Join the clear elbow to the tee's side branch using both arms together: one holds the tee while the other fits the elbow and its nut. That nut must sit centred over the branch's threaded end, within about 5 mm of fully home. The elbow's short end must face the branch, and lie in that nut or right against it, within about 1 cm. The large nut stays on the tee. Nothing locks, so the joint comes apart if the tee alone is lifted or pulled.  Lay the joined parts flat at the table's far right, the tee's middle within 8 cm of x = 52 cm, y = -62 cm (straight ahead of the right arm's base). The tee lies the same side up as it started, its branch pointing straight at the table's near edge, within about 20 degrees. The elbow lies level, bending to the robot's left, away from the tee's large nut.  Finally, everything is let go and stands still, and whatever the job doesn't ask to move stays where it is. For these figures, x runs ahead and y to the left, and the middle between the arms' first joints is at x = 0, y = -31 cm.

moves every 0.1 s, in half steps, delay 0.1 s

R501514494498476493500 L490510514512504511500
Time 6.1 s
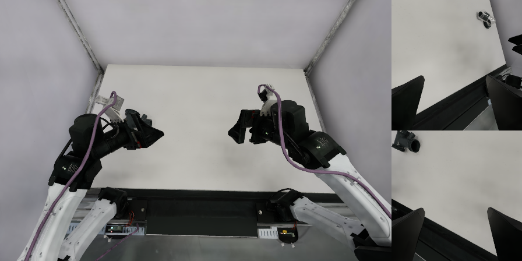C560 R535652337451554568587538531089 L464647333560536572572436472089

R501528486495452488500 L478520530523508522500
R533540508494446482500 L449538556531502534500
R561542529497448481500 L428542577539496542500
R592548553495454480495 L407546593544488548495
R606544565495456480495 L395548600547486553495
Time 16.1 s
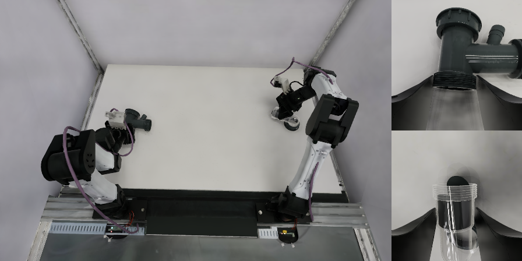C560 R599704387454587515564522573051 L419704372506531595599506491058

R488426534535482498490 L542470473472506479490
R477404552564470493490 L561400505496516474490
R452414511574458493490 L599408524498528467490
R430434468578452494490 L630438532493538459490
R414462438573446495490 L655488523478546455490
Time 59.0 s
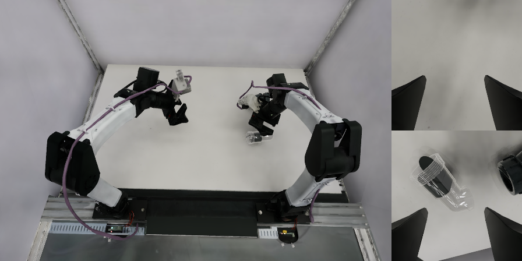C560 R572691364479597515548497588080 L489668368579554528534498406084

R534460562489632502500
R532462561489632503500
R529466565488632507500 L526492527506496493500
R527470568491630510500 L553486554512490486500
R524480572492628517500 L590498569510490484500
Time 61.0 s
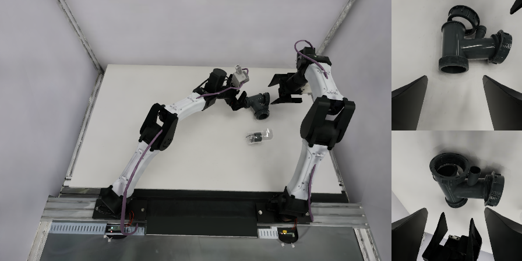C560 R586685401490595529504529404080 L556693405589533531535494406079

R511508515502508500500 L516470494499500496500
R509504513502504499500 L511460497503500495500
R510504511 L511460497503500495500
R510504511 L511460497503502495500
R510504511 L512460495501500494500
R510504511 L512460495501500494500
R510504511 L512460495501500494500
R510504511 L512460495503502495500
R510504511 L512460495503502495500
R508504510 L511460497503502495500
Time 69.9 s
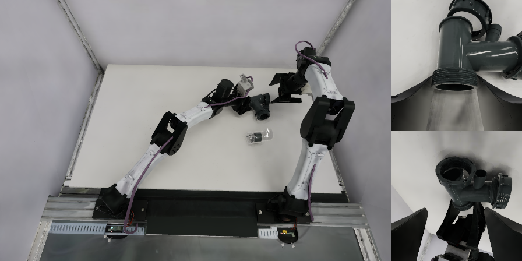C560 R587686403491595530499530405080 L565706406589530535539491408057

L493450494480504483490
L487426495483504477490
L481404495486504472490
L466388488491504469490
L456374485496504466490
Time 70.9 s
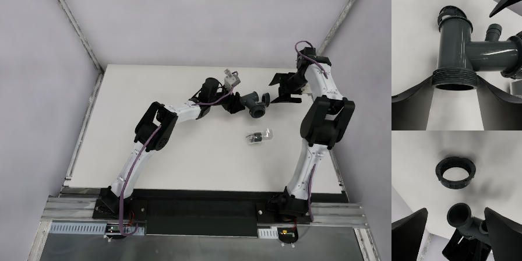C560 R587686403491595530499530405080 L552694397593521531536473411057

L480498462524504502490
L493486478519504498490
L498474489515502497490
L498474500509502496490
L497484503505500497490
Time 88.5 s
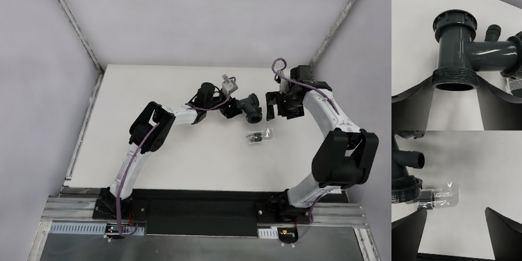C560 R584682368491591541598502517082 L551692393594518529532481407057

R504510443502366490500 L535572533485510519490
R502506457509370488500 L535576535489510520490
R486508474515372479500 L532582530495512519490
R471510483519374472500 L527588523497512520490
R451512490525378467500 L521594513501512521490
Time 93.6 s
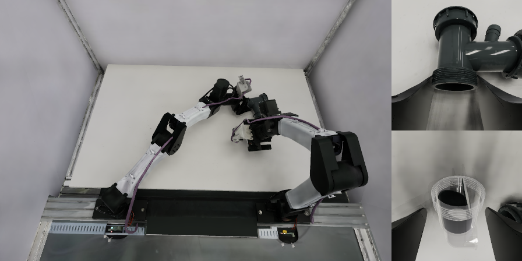C560 R567708357475594522488474596082 L566706405595522521522497402057

R500496502 L500504492495500505490
R500496502 L500504492495500505490
R496496501 L500504492495500503490
R496496501 L500504492495502503490
R496496501 L500504490495502503490
R496496501 L500504492495500503490
R496496501 L500504492495502503490
R496496501 L500504492495502503490
R496496501 L500504492
R496496501 L500504492
R496496501 L500504492
R498496501 L500504492
R498496501 L500504492
R498496501500500502460 L500504492
R496496501500500502460 L500504492
R496496501500500502460 L500504492
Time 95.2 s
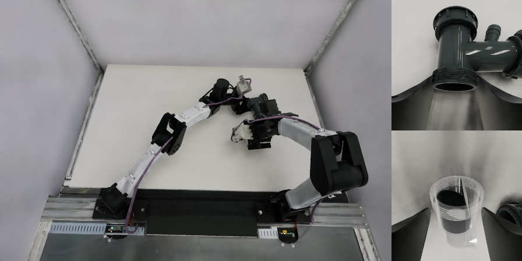C560 R567708358475594523488474596071 L566705405595522521522497402057

R496496501500500502460 L500504492
R498496501500500500460 L500504492
R497496503500500502460 L500504492
R492496508490494500490 L500504492
R488496516480486499490 L500504492
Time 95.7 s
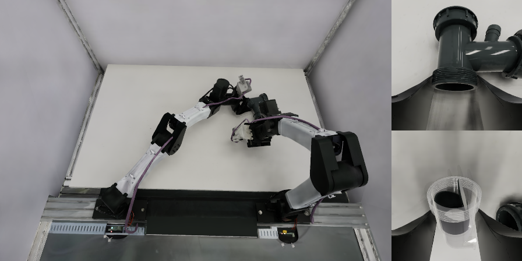C560 R567708357475594522488474596051 L566706405595522521522497402057

R478500546480484499490 L500504492
R478512567482486498490 L500504492
R480518555488490499490 L499504494
R484516541490492500490 L499504494
R488508526494494499490 L499504496
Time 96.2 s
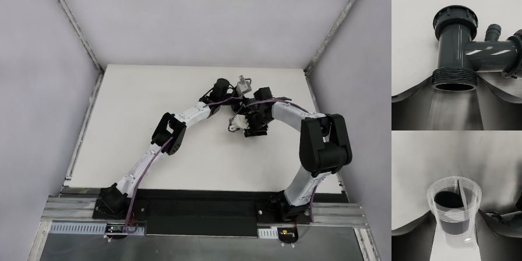C560 R564707368475596514483482597051 L565706405595523520522496402057

R488506524496496499490 L501504496
R490506516 L501502496
R491506512 L501502496
R494502515502498500490 L501502496
R498498516506498501490 L501504496
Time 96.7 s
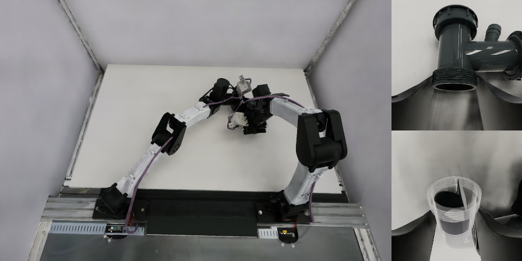C560 R563708370475596511483484597051 L565706405595523520522496402057

R498498516506498501490 L501502496
R498498516506498501490 L500502498
R498498516506498501490 L501502496
R496498516506498501490 L501502496
R498498516506498501490 L500502498
R498498516506498501490 L501504496
R498498516506498501490
R498498516506498501490
R496498516506498501490
R496498516506498501490 L501502496
R497498514506498501490 L501502496
R499498514506498501490
R499498514506498501490 L500502498
R496502524506498499490
R494504534508496500490
R494504532506496499490 L501502496
R495506528504496499490
R496506526506496499490 L501502496
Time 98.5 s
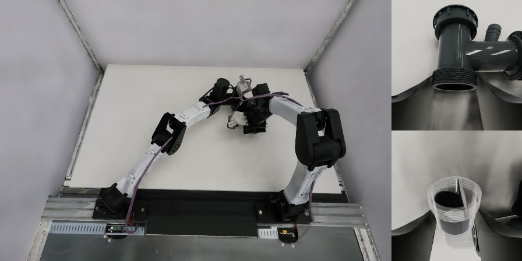C560 R563708370476596510483486598051 L565706405595523520522496402057

R496506526506496499490 L501502496
R496502526510498500490 L501504496
R496498526512498503490 L501502496
R496498526512498503490 L501502496
R496498526512498501490 L503502497
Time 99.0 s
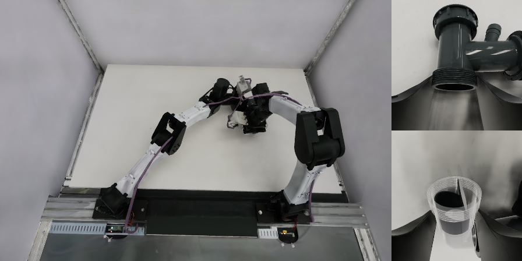C560 R563708370476597509483487598051 L565706405595523520522496403057

R494498525512498501490 L503502497
R494498525512498501490 L503502497
R496498526512498503490
R496498526512498503490 L503502497
R496498526512498501490 L503502497
R494498525512498501490 L502502499
R494498525512498503490
R496498526512498503490
R496498526512498501490
R494498525512498501490
R494498525512498503490
R497500514507500504490
R500502502503500505490
hold
R497502503
R495500503503500505530 L502502499502500500523
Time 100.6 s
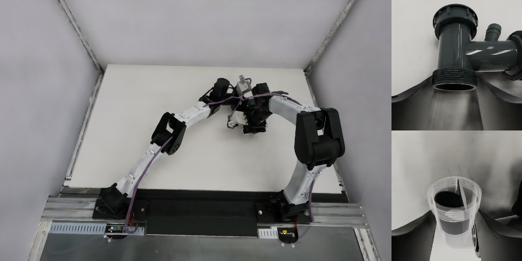C560 R563708370476597509483487598051 L565706405595524520522495403057

R495502503503500505530 L502502499502500499523
R495502503503500505529 L502502499502500499522
R499502494 L500498508505498497500
R501504488 L496496517507494498500
R501504488 L495496519507494498500
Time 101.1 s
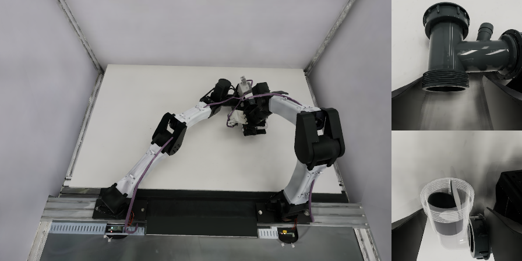C560 R563707372474596511483484597080 L566706402595525517519493402079

R501504488 L495496519507494498500
R505492487 L486486517507494498500
R508478485 L477476517507494498500
R516452483 L460458513507494498500
R525426481 L448434512509494496500
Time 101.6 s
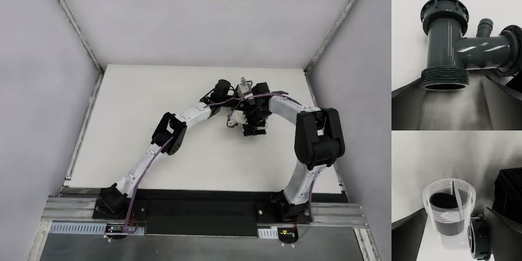C560 R562707371474596510483485597080 L565708401595526516519492402079

R539404485 L437408515510492494500
R548396489 L439384520515492491500
R555404487 L443360529519492488500
R558418475494498501500 L446346534524492487500
R548438471490498500500 L452358536524492487500
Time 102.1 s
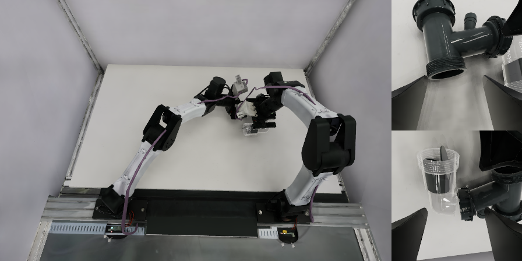C560 R570691373473595514484481597080 L557700396595530514518487402079

R539452468490498500500 L455388532519492490500
R522468470492498500500 L464430530516490494500
R511478474492498500500 L471464528513490499500
R505484479494498501500 L472480528510490500500
R504484483 L476476531513490499500
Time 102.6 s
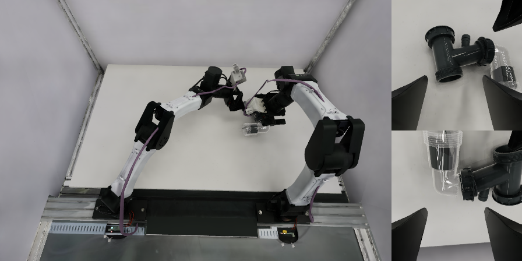C560 R575686372474596512483483597080 L554686397596526514517490402079

R506486485 L478470532515490497500
R506488485 L477468534516490496500
R505488487 L479468534516490496500
R505486487 L479466534516490496500
R505486487 L479468534516490496500
R505486487 L479468534516490496500
R505486489 L479466534516490496500
R505486489 L479466534516490496500
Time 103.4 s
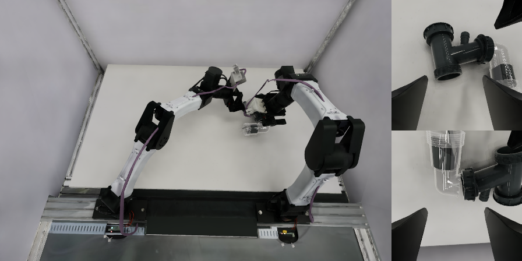C560 R575685371474596511482484597080 L554687396595527513517489402079

R504488491 L479466534516490496500
R504490491 L479466534516490496500
R504490491 L479466534516490496500
R504490491 L480466532516490496500
R504488491 L485468529516490496500
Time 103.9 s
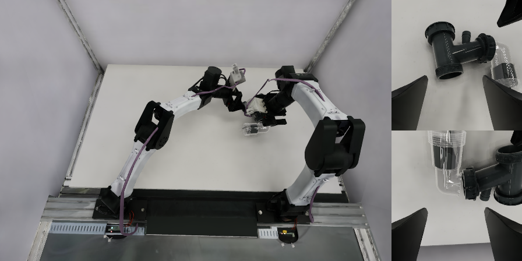C560 R575685371474596510482485597080 L553687398595527514518490402079

R502490490 L493470521514492495500
R502490492 L501476513511494497500
R501492494 L502484509507496496500
R501494494 L502486509507496498500
R501494496 L502486509507496498500
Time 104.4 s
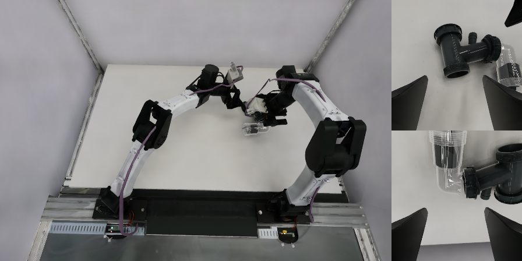C560 R576684370474596510482485597080 L551685400595525517520493402079

R501494496 L502486507507496498500
R501494496 L502486507507496498500
R501494496 L502486507507496498500
R501494496 L502486507507496498500
R501496496 L502486507507496498500
R500496498 L501486506505496497500
L501486506
L501490504
L501494502
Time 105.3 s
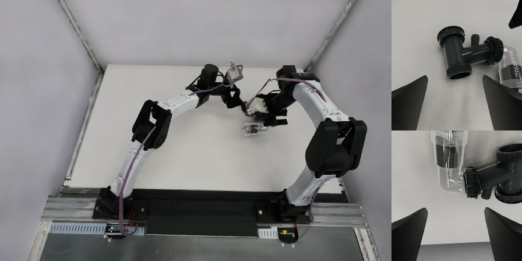C560 R576684370473596510482485597080 L551684401595524519521495402079

hold
hold
L509510513503484497500
L521522522506468493500
L527550515503462495500
L540572497499462496500
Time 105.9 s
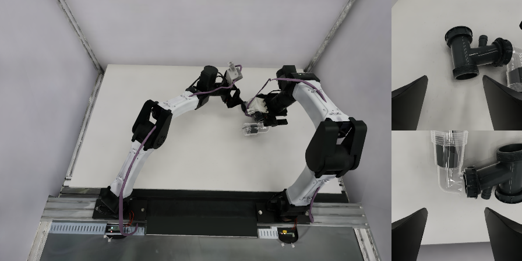C560 R576684370473596510482485597080 L551685404593523528529498404079

L548582479495470497506
L548592471492476498506
L544584482494482499505
L537586493494488499500
L526592502491492502500
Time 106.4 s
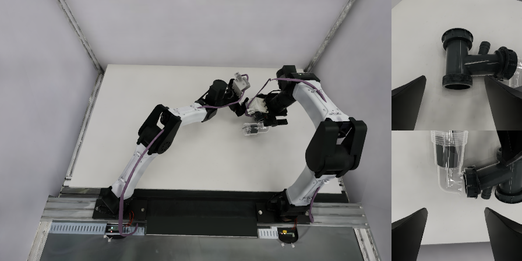C560 R576684370473596510482485597080 L558691400589520542542500409084

L521590507491494502500
L521574507492496500500
L524560504
L522544501
L519538498
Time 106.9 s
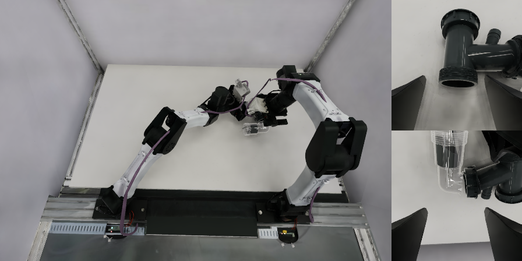C560 R576684370473596510482485597080 L560701401587522544546498411084

L516530496496502499500
L512524495
L512526495
L512526495
L512526495
L512526495
L512526495
L512526495
L510526492
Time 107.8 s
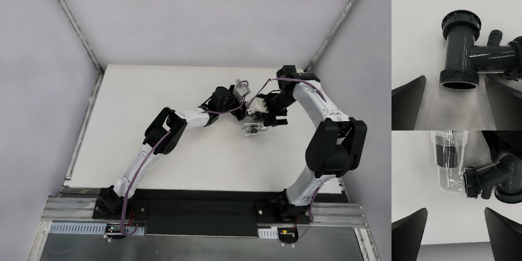C560 R576684370473596510482485597080 L560702402587522544546498411084

L506522491
L506510493
L505498495
L505496495
L505496495
L505496497
L505496497
L505496497
L503498497
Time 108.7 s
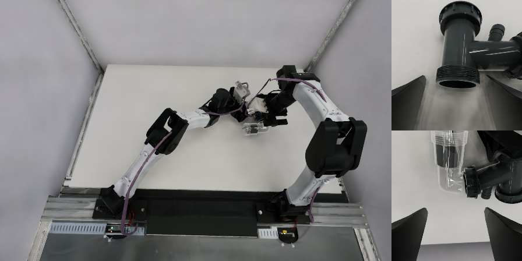C560 R576684370473596510482485597080 L561705401587523544546497411084

L503498495
L503498495
L503498495
L503500495
L503500495500502500460
L503498497500502500460
L502500499500502500460
L500500498500502500460
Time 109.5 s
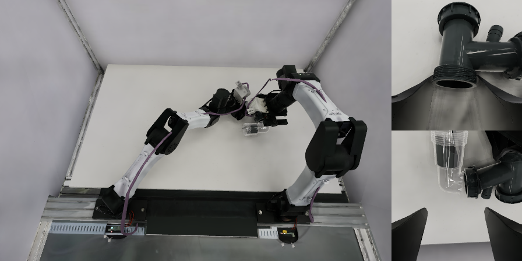C560 R576684370473596510482485597080 L561705401587523544545497411058

L500498498500502500460
L500500498500502500460
L501516496489508502490
L502530492479514503490
L501532494477520503490
